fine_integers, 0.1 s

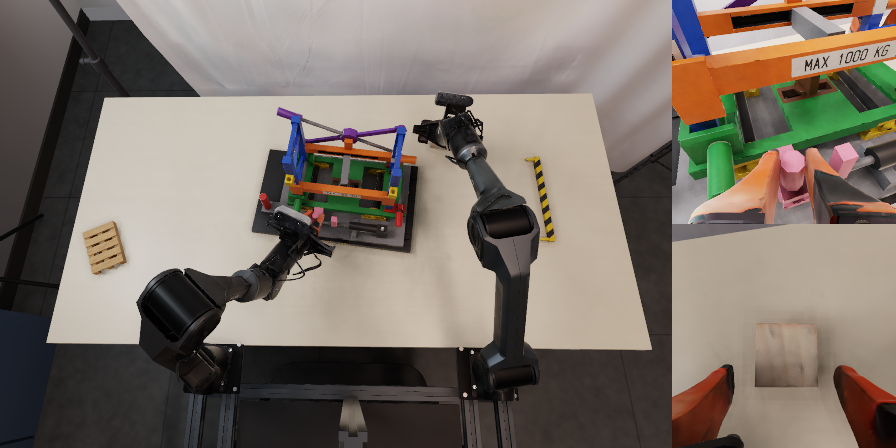R 566 -243 63, 48 -10 -87, -20 -98 1, 77. L 330 78 93, 79 -40 -46, -44 -90 1, 15. Camera 2 -3 980, 33 3 -94, 2 -100 -3
56572,-24256,6326,29729,-2925,7767,7683,32961,7751,9281,24272,-5569,14740,1546

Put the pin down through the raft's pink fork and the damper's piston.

56543,-24268,6336,29746,-2925,7758,7696,32965,7754,9281,24269,-5575,14739,0
